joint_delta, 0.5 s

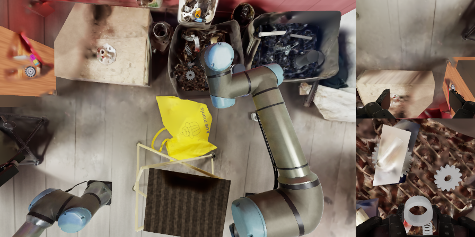R joints 110 -40 54 -118 -89 -4, 773 -47 128, 23 11 -97, -42 91 0, 44. L joints 73 -126 112 -103 -82 -15, 376 534 427, 45 1 -89, -1 100 1, 88. Camera 563 20 862, -10 1 -100, 7 -100 -2

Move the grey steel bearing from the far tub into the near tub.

R500511513476500500460
